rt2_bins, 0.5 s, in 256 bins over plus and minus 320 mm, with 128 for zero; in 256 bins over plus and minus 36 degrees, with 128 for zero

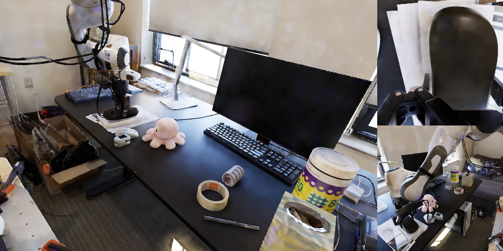R 579 358 49, 0 0 -100, 18 98 0, 74. Camera 60 -447 474, 72 54 -44, 64 -76 13

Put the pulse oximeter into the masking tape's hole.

0 118 112 157 128 127 137 20
